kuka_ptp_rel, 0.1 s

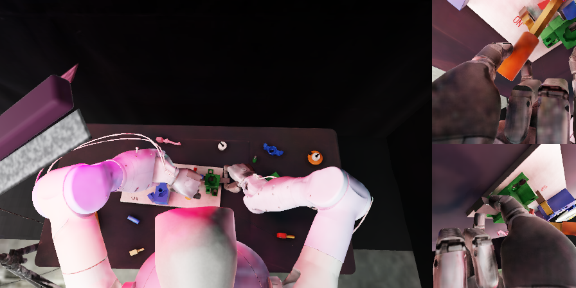R joints 109 -28 -62 101 -53 -40 -21, 431 -83 36, 5 35 -93, -99 14 0, 17, tips -49 -76 197, -46 -101 197, -28 -74 101, -8 -76 93, 11 -84 84. L joints 128 -12 -68 97 -114 -41 22, 368 56 118, 15 -2 -99, -14 -99 0, 22, tips -46 80 193, -46 111 193, -28 79 96, -7 80 91, 12 87 82. Camera 74 -35 1201, 41 -1 -91, -3 -100 0

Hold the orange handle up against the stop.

R: GRIP(0.0)
L: PTP_REL {A1 0.19, A2 0.03, A3 0.08, A4 -0.19, A5 0.51, A6 0.05, A7 0.56}
L: GRIP(0.0)
